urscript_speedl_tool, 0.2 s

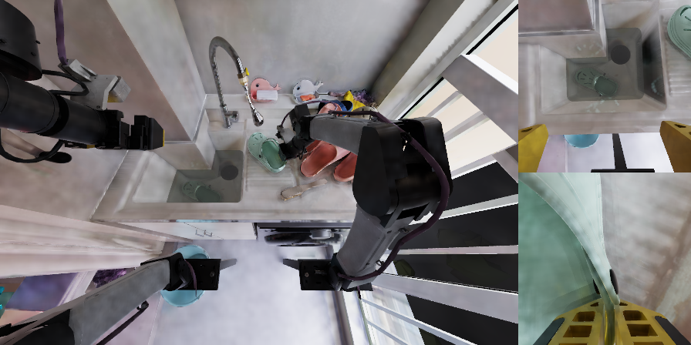R 107 518 368, -25 94 22, 89 14 43, 5. L -274 242 219, -1 88 47, 100 1 0, 94. Camera 556, 0 87 49, 100 0 0

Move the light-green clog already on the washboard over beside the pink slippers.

speedl(in_tool([0.000, 0.002, -0.001, -0.02, -0.03, 0.00]), a=5) # right
rq_move(255) # right
speedl(in_tool([0.000, 0.000, 0.000, 0.00, 0.00, 0.00]), a=5) # left
rq_move(0) # left
